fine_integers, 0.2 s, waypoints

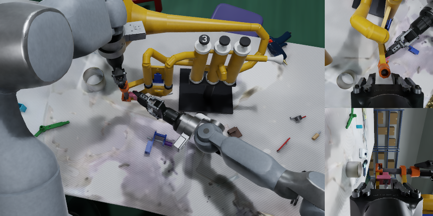R 515 244 171, 36 93 -1, 0 1 100, 35. L 509 284 265, 0 1 -100, -89 -46 0, 39. Camera 95 58 1046, 41 9 -91, 21 -98 0
51477,24419,17118,3708,20325,20097,3493,50889,28365,26529,-26766,16275,138,3938

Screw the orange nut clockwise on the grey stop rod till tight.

51471,24411,17134,3693,20327,20100,0,50822,27950,26555,-25658,18204,-24,4060
